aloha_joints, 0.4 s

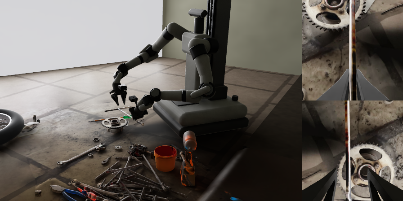R joints -27 44 -39 -94 -8 9 -69, 458 -132 186, -6 49 -87, 99 14 1, 42. L joints -2 37 -27 -114 -14 31 -59, 422 37 142, 9 -62 -78, -99 -16 1, 9. Camera 962 1672 887, -35 -87 -34, -93 37 0
[-0.038, 0.650, -0.476, -1.991, -0.245, 0.547, -1.023, 0.10, -0.477, 0.760, -0.676, -1.643, -0.146, 0.155, -1.212, 0.47]

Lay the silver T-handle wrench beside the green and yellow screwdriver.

[-0.042, 0.650, -0.477, -2.001, -0.242, 0.539, -1.026, 0.00, -0.480, 0.761, -0.684, -1.647, -0.157, 0.163, -1.205, 0.46]
